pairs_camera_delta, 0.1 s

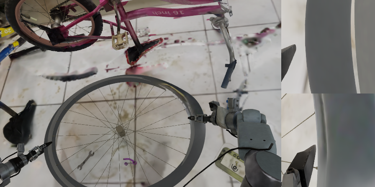R 266 123 1049, -51 7 86, 86 9 50, 67. L -470 268 1097, 63 -36 69, 51 -48 -72, 101. Camera 1068, -16 -42 -89

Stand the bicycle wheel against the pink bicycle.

R: grip=-41 | L: position x=-2 y=-11 z=+3 rotation rx=+0.1 ry=+0.0 rz=+1.1
